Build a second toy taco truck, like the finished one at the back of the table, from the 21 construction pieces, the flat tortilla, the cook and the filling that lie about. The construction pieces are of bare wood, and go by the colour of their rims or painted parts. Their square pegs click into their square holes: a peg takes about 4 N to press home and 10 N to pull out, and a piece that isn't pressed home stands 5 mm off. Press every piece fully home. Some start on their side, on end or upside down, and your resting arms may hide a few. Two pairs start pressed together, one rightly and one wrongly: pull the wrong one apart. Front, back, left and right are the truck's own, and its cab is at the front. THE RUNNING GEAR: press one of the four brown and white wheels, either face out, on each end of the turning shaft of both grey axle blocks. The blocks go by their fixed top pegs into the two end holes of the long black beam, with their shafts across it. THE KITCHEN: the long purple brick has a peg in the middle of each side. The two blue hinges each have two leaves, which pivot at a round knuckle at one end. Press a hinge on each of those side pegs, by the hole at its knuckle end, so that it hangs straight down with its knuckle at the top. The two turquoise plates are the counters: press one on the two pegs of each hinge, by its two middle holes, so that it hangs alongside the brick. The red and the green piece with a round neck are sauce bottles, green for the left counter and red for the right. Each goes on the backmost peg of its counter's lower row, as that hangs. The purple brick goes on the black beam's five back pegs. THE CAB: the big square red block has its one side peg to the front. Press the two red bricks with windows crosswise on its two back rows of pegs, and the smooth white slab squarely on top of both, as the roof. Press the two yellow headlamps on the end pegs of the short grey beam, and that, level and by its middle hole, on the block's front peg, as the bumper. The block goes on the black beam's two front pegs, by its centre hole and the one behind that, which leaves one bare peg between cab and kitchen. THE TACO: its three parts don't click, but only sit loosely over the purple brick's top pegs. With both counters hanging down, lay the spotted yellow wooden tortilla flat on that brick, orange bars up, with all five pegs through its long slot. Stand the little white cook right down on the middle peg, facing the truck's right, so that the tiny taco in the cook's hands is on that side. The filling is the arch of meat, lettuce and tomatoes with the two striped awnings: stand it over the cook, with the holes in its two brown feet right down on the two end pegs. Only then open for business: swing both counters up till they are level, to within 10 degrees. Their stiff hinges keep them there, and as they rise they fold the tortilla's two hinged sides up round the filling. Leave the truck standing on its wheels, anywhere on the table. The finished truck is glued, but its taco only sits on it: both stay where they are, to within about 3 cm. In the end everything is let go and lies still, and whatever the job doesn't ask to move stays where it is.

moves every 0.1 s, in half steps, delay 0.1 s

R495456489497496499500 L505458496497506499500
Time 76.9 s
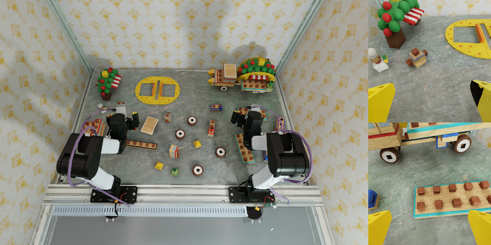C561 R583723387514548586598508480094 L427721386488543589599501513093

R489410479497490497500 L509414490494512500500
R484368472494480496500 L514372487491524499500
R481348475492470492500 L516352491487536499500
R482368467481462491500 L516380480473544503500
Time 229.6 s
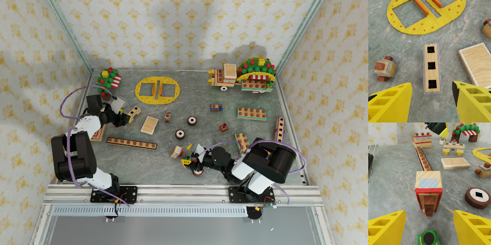C561 R502722332413530538540500592058 L429717384542571557582498443050

R469492509500496506500
R472496510
R472500510
R472496510
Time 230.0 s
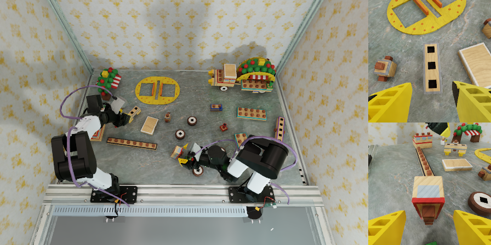C561 R499722334412530537539500592058 L429717384541571557582498443050

R473494509
R474496511
R474498511
R480498509
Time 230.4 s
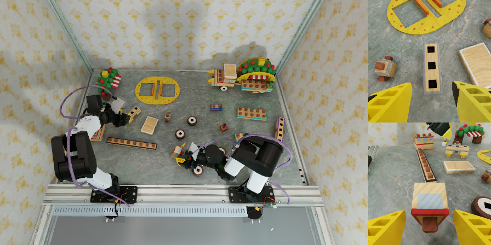C561 R496722335411529536538500593058 L429717384541571557582498443050

R485498506
R490496507
R492496506
R492496506
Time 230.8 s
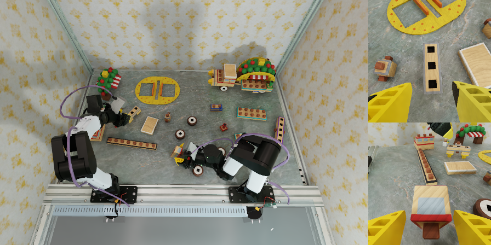C561 R495722335411529536538499593058 L429717384541571557582498443050

R492496506
R493498505
R495500504
hold
hold
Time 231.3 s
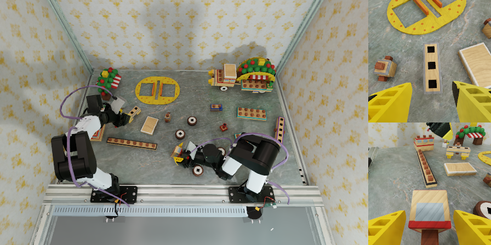C561 R494722335411528536538500593058 L429717384541571557582498443050

R500500500498500501460
R500500500498500501460
R500500500500500500462
R500500500500500500470
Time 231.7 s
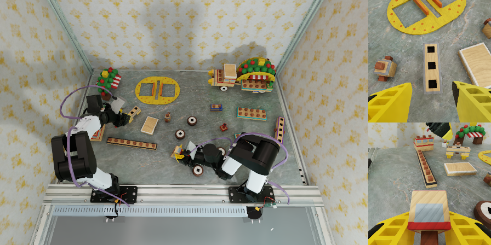C561 R494722336411528536538501593031 L429717384541571557582498443050

R500500500500500500470
R500500500500500500470
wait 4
R500484500
R500468500
R500452500
R500442500
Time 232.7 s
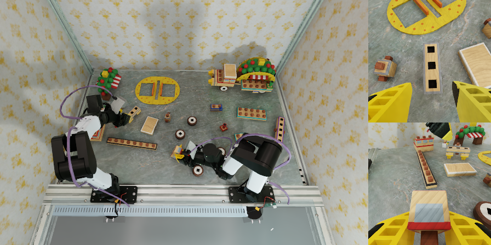C561 R493720336411527536538501593031 L429717384541571557582498443050

R491456508483504490490
R482478519466510477490
R479488526453514470490
R487500525447516466490
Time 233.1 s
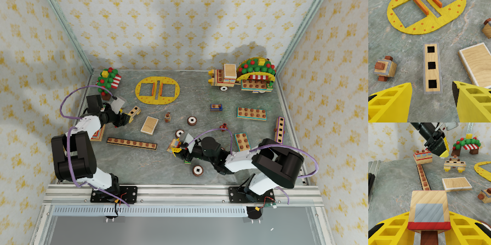C561 R489707339411526537540505592031 L429717384541571557582498443050

R504512520441518462490
R515514520441520462490
R526506520441522464490
R535496526442524466490
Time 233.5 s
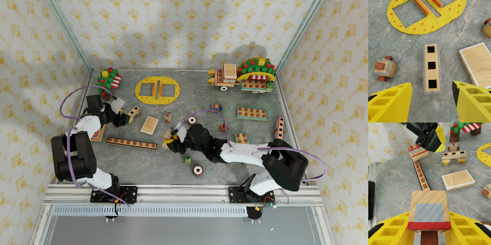C561 R484703344417544534547521586031 L429717384541571557582498443050

R545494529443524468490
R550498526441524468490
R557512522438524467490
R561520516436522466490
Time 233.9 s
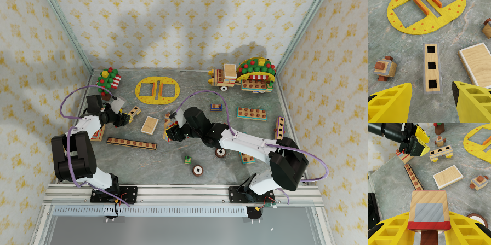C561 R486694353426558535560533573031 L429718384541571557582498443050

R571524513435522469490
R577522513436522471490
R583532511436522473490
R582540509437522474490
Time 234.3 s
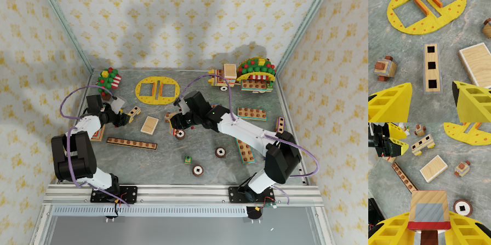C561 R493693362437572529573542554031 L429718384541571557582498443050

R581552501437522474490
R578556495436524477490
R573558487439524478490
R567558483439526480490
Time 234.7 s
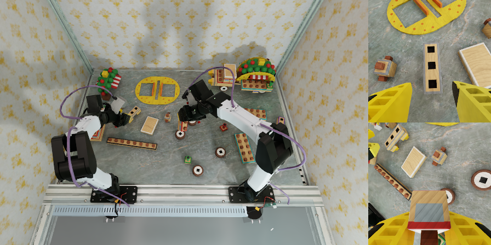C561 R503699369448583519583544533031 L429718384541571557582498443050

R562556476440526482490
R558554473440528482490
R556552468440528482490
R554550464440530482490
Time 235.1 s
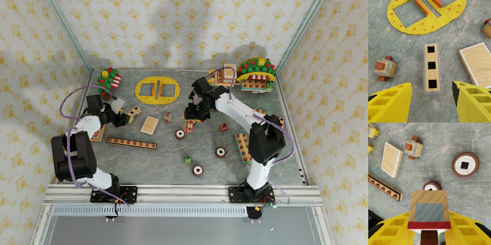C561 R510708371457590507590542511031 L429718384541571557582498443050

R552548458440532482490
R550544453438532483490
R548540449438534481490
R545536446438534481490
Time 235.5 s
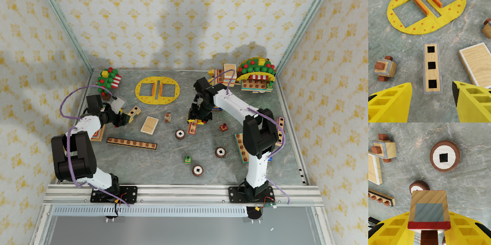C561 R514716372463593495593536489031 L429718384541571557582498443050

R545534442438536481490
R543530436437536479490
R544526434435536480490
R540520431435536480490
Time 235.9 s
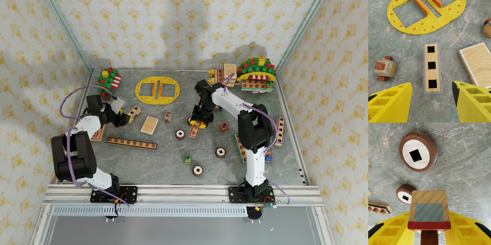C561 R518722370468593483591526468031 L429718384541571557582498443050

R539516427434538478490
R538512425434538478490
R532518432445528482490
R528520438455520486490
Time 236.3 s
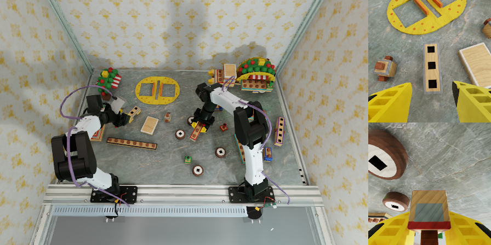C561 R521728367471591471586512451031 L429718384541571557582498443050

R524520444464512491490
R523520447466508492490
R524522449469506494490
R521518452472506495490
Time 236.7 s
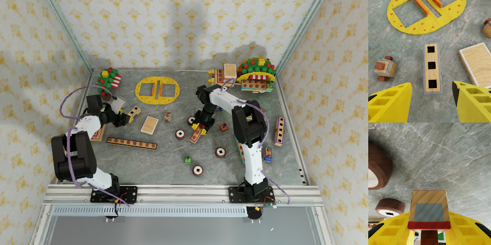C561 R521731366472590467584507446031 L429718384541571557582498443050

R521510452472506496490
R520508455474506496490
R520514455474504496490
R522512454474504496490
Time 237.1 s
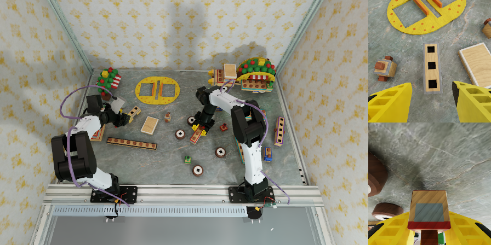C561 R521732366472590467584507446031 L429718384541571557582498443050

R522514454472504495490
R522514454472504495490
R522514454474504494490
R522514454474504494490
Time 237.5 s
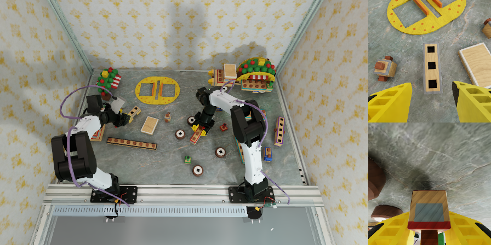C561 R521733366471590467584507446031 L429718384541571557582498443050

R522516454474504494490
R522518454474504494490
R522518454474504494490
R522518454474504494490
R522518454475502493490
R522518454475502493490
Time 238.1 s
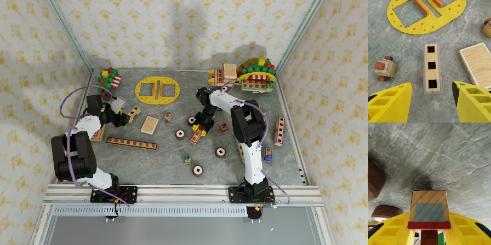C561 R522734365470589466583507445031 L429718384541571557582498443050

R521516457477502492490
R519514462481500491490
R517510469483498490490
R515508470486496488490
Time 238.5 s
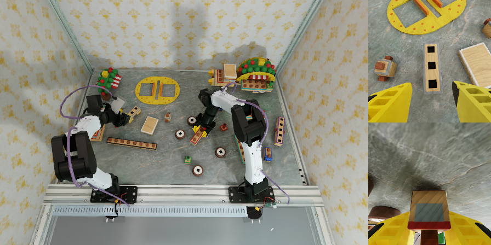C561 R522734364467587463581506442031 L429718384541571557582498443050

R516508471488496488490
R516506476491496489490
R515506479492494491490
R515506479492494491490
R515506479492494491490
R515506479492496491490
R515506479492496491490
R515506479492496491490
R515506479492496491490
R515506479492496491490
R515506479492496491490
R513504484494496492490
R508502488495498493490
R506502493498498496490
R501500497499500498490
R502500499
R502500499500500500520
R502500499499498498520
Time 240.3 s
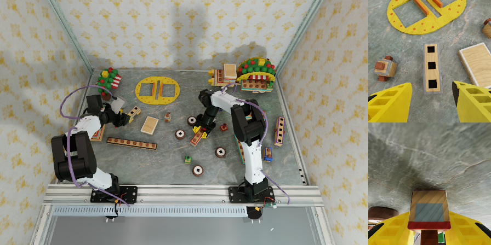C561 R522735363467586461581505441032 L429718384541571557582498443050

R502500499499498498518
R502492504
R498484505
R498482505
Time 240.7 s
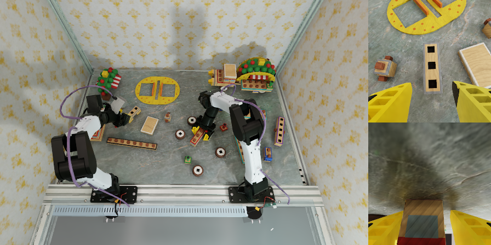C561 R523737362468586459581502441050 L429718384541571557582498443050

R498482505
R498482505
R498482505
R498482505
R498484505
R499484503
R500488500
R501492497
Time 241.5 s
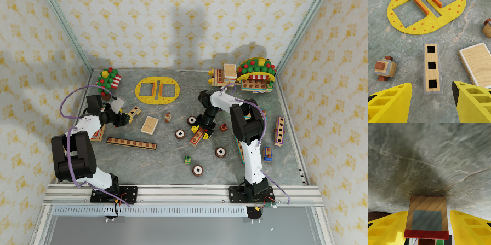C561 R523736363468586460581503442050 L429718384541571557582498443050

R501496497
hold
hold
hold
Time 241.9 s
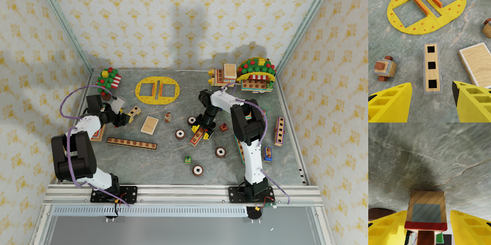C561 R523735363468586460581503442050 L429718384541571557582498443050

hold
R506482508 L529496492500514504540
R513464516 L558492484498528512540
R513466516 L557492485498526512524
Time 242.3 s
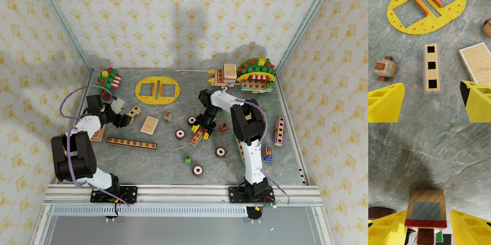C561 R523734363468586460582504442050 L430718384542571556581499441079

R520462516 L569488479497534514500
R528458514 L571478479498536516500
R525466513 L557476485499530513500
R541466520497512499500 L558474484499532513500
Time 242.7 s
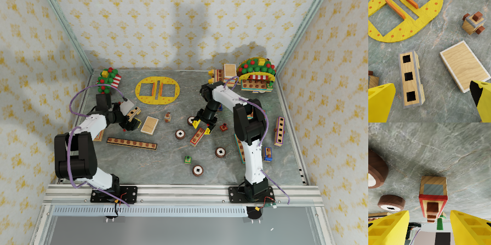C561 R524727367467587462582506443050 L440718382547574548570502429092

R559470521495520498500 L554478479497530514500
R566466527497524497500 L557480480498530516500
R575466533499526498500 L566482476496534517500
R577472533499526498500 L563484475494534518500
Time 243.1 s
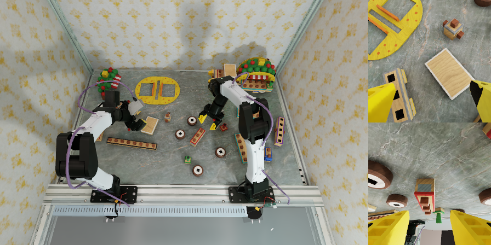C561 R532722371464586464576505436050 L449716380549577541558506419092

R574482527497526499500 L560486477494532516500
R580488529497526499500 L561492474492532517500
R580490529497526499500 L561496470492534517500
R575490529500524500500 L559494471492532517500
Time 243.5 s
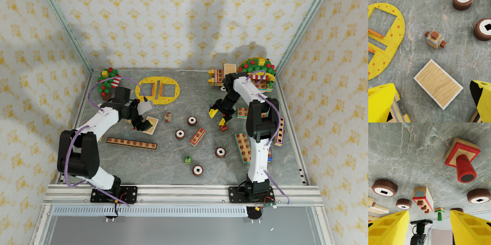C561 R544719376460586469566504425050 L459714378550580533543509410092

R550496520498516501500 L567492467493538518500
R525502507497508499500 L573490467491542521500
R504504500 L555494470493532518500
R502506499 L556496468491534519500
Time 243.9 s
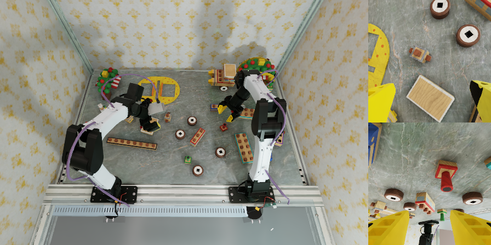C561 R553717379457587474559505420050 L471712376550584522525511404092

R502506499 L558496462491536521500
R502506499 L548496469493530518500
R500508500 L558496462493534518500
R500506500 L559496460490536522500
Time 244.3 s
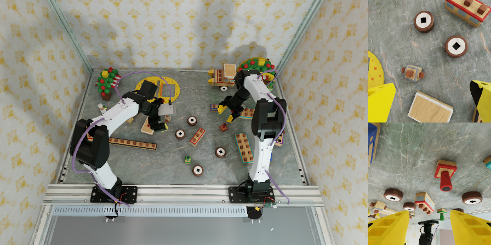C561 R553717379457587474559505420050 L481711373547587514508512401092

R500506500 L546498470491530519500
R500506500 L553498462491534521500
R500506500 L553500456490538524500
R500506500 L540498466491530521500
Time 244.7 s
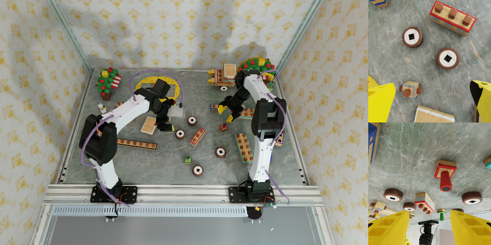C561 R553717379458587474559505420050 L491711371543590506491511401092

R500506500 L550502459491534521500
R500506500 L550504455489538524500
R500506500 L539502464490530522500
R500506500 L546506455490536522500
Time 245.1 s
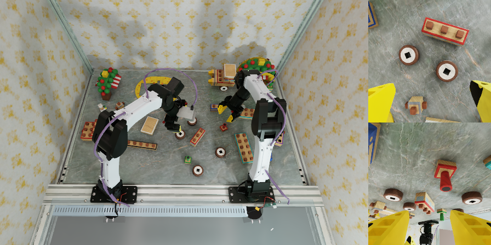C561 R553717379458587474559505420050 L501710370538593499475510404092

R500506500 L539508449489536524500
R500506500 L533506460490532524500
R500506500 L529514455490532524500
R500504500 L515520454489528524500
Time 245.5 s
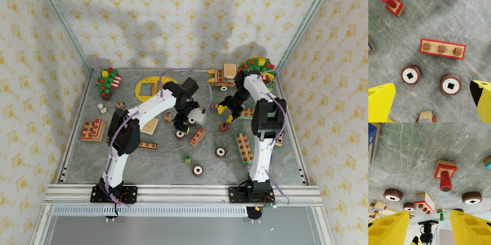C561 R553717379458587473559504420050 L511711368532594493459507409092

L513520460490526522500
L510518461490524522500
L503516462489520520500
L496514465490514517500
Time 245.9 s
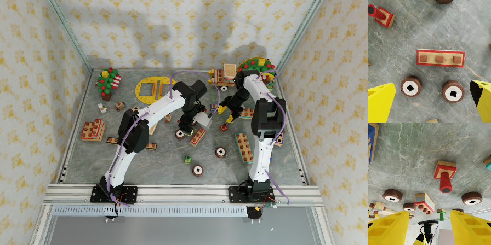C561 R553718379458586473559504420050 L517713366526596489449504414092

L488518466491510515500
L487520469493506514500
L489524470492506512500
L492528471492506512500
